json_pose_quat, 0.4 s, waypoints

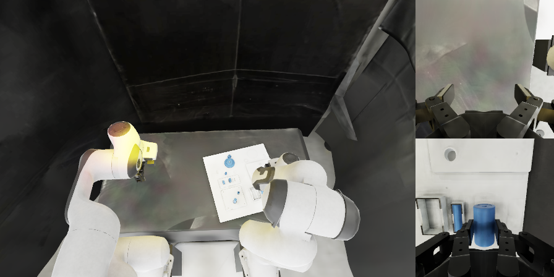R 297 -368 58, -3 1 -100, 19 -98 -1, 30. L 331 248 311, 1 2 -100, -100 3 -1, 85. Camera -85 -27 1222, 52 -1 -85, -5 -100 -2
{"right": {"position": [0.297, -0.368, 0.058], "rotation": [0.006, -0.995, -0.096, 0.016], "gripper": 0.030}, "left": {"position": [0.331, 0.248, 0.311], "rotation": [0.010, -0.698, 0.716, 0.003], "gripper": 0.085}}

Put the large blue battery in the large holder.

{"right": {"position": [0.289, -0.303, 0.090], "rotation": [-0.002, -0.994, -0.096, 0.048], "gripper": 0.000}}
